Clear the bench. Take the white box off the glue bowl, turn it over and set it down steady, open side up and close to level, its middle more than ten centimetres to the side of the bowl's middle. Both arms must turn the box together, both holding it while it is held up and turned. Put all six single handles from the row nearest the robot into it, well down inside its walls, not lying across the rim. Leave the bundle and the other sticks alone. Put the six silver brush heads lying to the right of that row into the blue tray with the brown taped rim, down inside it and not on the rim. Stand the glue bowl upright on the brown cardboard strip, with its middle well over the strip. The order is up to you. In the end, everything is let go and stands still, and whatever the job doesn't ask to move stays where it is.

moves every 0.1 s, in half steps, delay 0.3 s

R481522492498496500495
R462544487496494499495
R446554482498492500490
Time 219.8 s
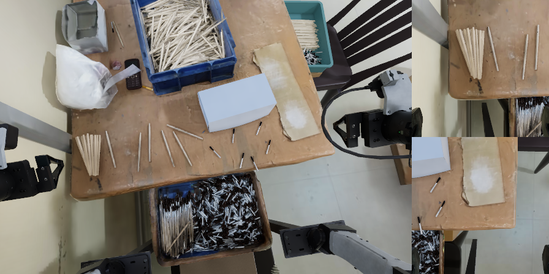C573 R588622294492590543599500517098 L413622270495590544599499515098

R462532485502498500490
R464530483502500498490
R460538487502498498490
R450552483498496498490
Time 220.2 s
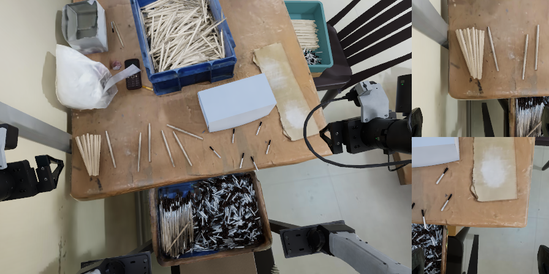C573 R582630292490592539597501522088 L413622270495590544599499515098

R466536488500500500490
R466534488500500500490
R460538487502500500490
R450550483500496500490
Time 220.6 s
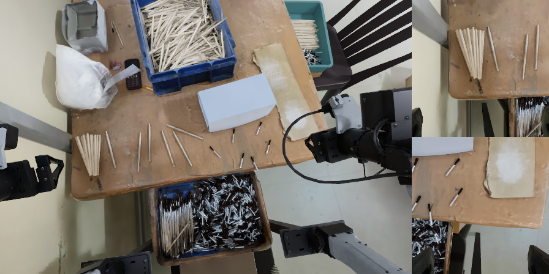C573 R574639289489593536596500527073 L413622270495590544599499515098

R466536488500500500490
R466534488500500500490
R459540489502500500490
R450552483500496500490
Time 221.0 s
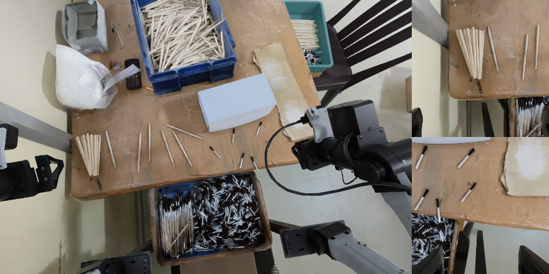C573 R567647286489594533595500531058 L413622270495590544599499515098

R466536488500500500492
R465536490500500500495
R457544492500500500500
R450560487496496497500
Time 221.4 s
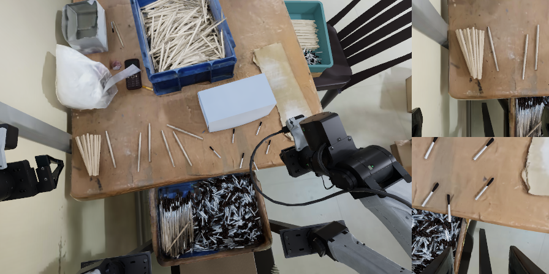C573 R559655283488594531593500536044 L413622270495590544599499515098

R465546490
R472550497
R471556505
R469570501500502500500
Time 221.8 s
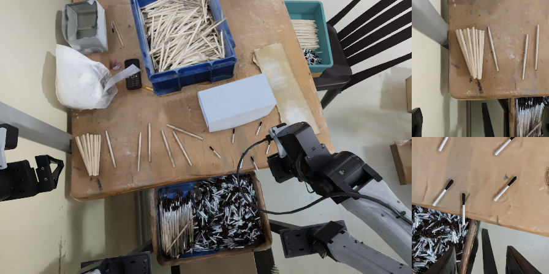C573 R552663280487595529592500539041 L413622270495590544599499515098

R480554498
R489544502
R494540509
R497542508
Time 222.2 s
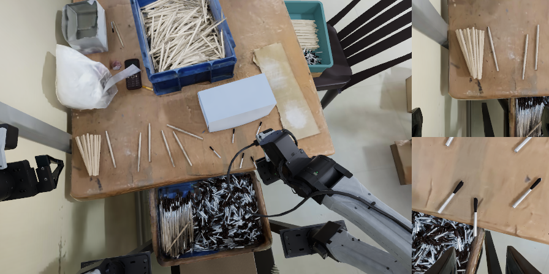C573 R547673280487595529592500540041 L413622270495590544599499515098

R501536504
R501528506
R501522508
R499520506
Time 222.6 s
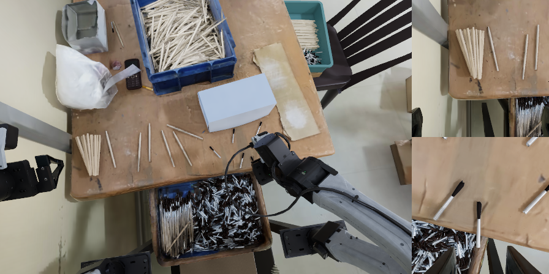C573 R546680281487595529592501540041 L413622270495590544599499515098

R499520506
R499520506
R501520506
R501514506
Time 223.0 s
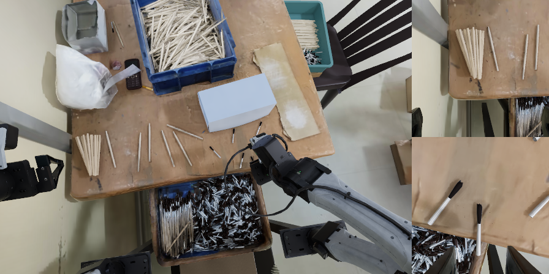C573 R545684281487595529592500540041 L413622270495590544599499515098

R499506504
R499502504
R499502506
R499502506
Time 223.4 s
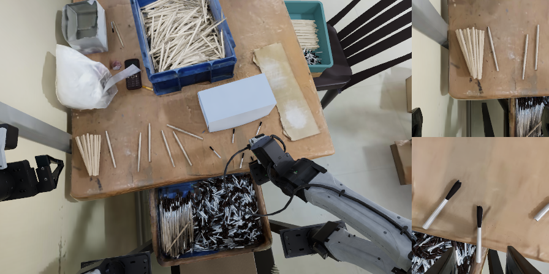C573 R545687281487595529592500540041 L413622270495590544599499515098

R499502506
R499502504
R499502504
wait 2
R501500504
hold
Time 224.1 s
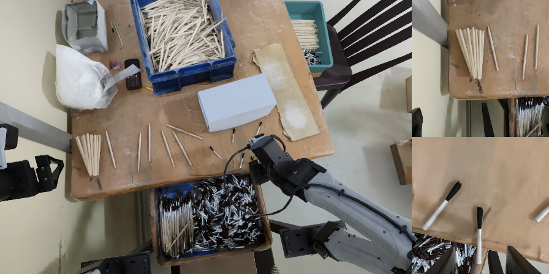C573 R545687281487595529592500540041 L413622270495590544599499515098

hold
R499512504500502498500
R497520506500504498500
R500520502
R502518498
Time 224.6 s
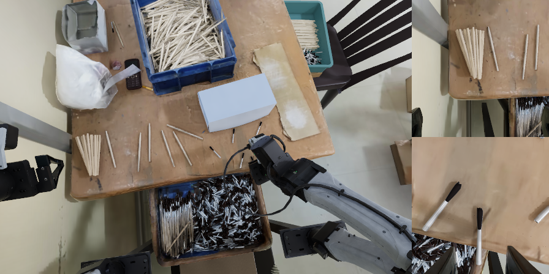C573 R545687282487595530592500540041 L413622270495590544599499515098

R500516500
R500518498
R502518498
R502518498
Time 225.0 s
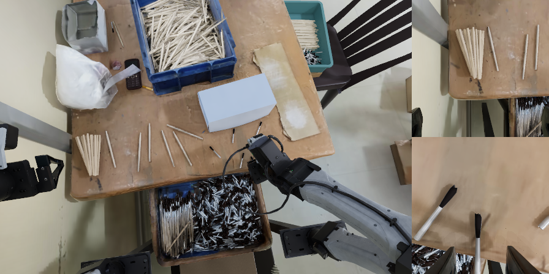C573 R545690283488595530592499539041 L413622270495590544599499515098

R500516500
R501512496
R503512494
R505512493
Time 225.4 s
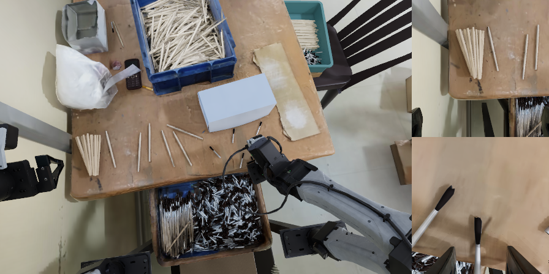C573 R545692283488594531592500538041 L413622270495590544599499515098

R505512493
R505512493
R505512493
R505512493
R505512493
R505512493496502497495
R505512493496502497495
R507512493496502497490
R507512493496502497490
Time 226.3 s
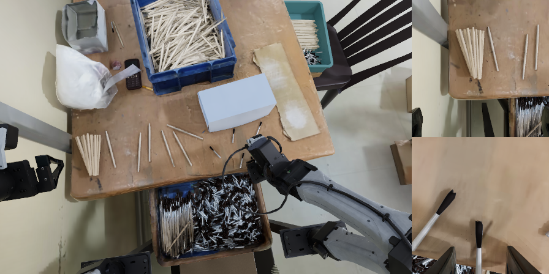C573 R544692283487594531592500538039 L413622270495590544599499515098

R508512491496502497490
R508512491495500495490
R508512489495500495490
R508512489495500495490
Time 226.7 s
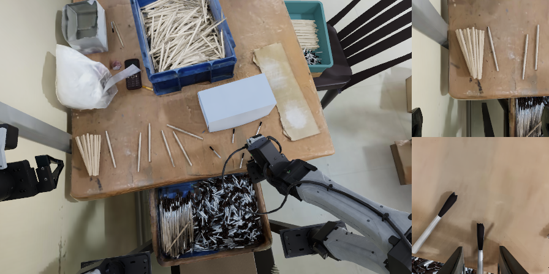C573 R544692284486594532593501538027 L413622270495590544599499515098

R508512489495500495491
R510512490495502495493
R510512490495502495495
R510510492495502495495
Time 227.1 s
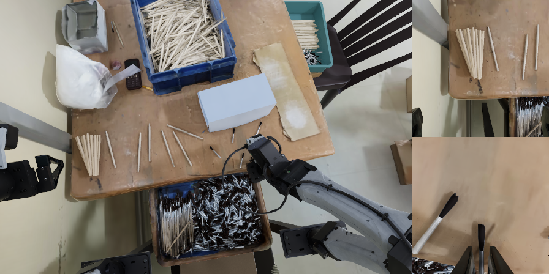C573 R544692284486594532592501538012 L413622270495590544599499515098

R512510492497502495500
R509510494
R512510492495502495500
R495476473495502495505
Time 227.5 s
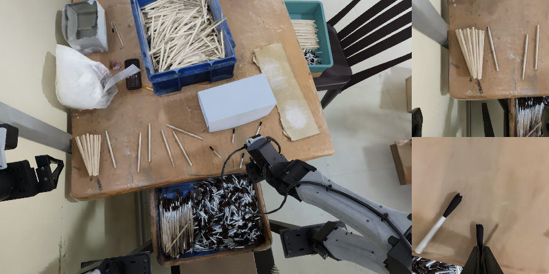C573 R543692283485594532592501538004 L413622270495590544599499515098

R478440453497500495500
R457438443
R430438459512504510500
R421444465518508515500
R441452479516510515500
R441456479514512515500
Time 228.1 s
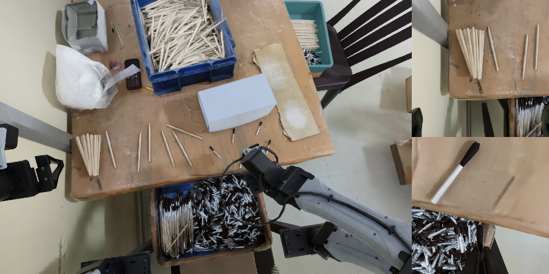C573 R543690273493597525591496541004 L413622270495590544599499515098

R434458472514512515500
R422460459513508517500
R440468475512510514500
R441484477510512512500
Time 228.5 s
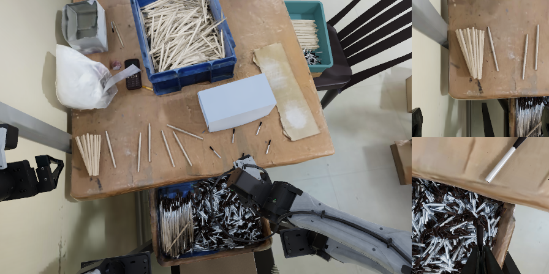C573 R535688265492595529591496541004 L413622270495590544599499515098

R433498476510510512500
R421506467510508512500
R434494482510508514500
R436504492509508516500
